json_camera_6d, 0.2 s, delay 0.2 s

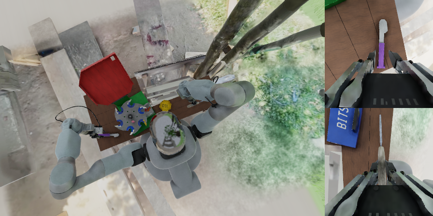R 259 -33 1138, 38 30 88, 41 79 -45, 18. L -460 207 1122, 29 33 90, 3 94 -35, 35. Camera 1626, 0 -18 -98
{"right": {"position": [0.259, -0.033, 1.138], "rotation": [0.828, -0.531, -0.178, 0.414, 0.794, -0.446], "gripper": 0.018}, "left": {"position": [-0.460, 0.207, 1.122], "rotation": [0.957, -0.125, -0.261, 0.026, 0.936, -0.351], "gripper": 0.035}}

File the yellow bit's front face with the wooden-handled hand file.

{"right": {"position": [0.211, -0.031, 1.117], "rotation": [0.849, -0.527, -0.037, 0.463, 0.775, -0.430], "gripper": 0.000}, "left": {"position": [-0.460, 0.207, 1.122], "rotation": [0.957, -0.125, -0.261, 0.026, 0.936, -0.351], "gripper": 0.036}}
